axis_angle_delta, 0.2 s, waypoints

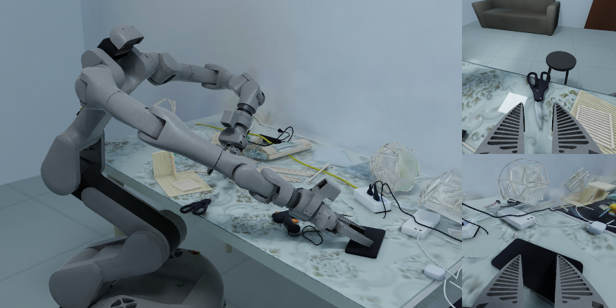R 856 -156 25, 78 35 -51, 41 -91 0, 63. L 337 16 88, -14 -72 -68, -98 19 -1, 55. Camera 970 -1610 792, -32 88 -34, 94 34 0

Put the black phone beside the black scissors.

right position: -0.1 0.1 -0.4; rotation: -0.31 -0.35 0.88 0.2; gripper: 6.3
left gripper: 5.6
